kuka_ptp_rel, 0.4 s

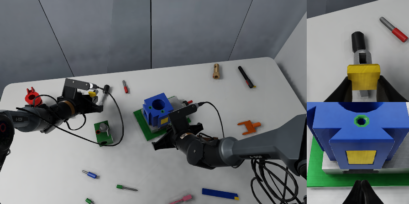R joints 53 112 -43 68 -28 -38, 316 -48 68, 68 19 -71, 28 -96 0, 0. L joints -1 119 -56 51 -29 -36, 473 209 76, 68 -39 -62, -43 -90 10, 25. Camera 10 48 710, 55 -8 -83, -14 -99 0

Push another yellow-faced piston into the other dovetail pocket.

L: PTP_REL {A1 -2.37, A2 1.52, A3 -0.48, A4 10.78, A5 -7.37, A6 1.35}
L: GRIP(0.0)
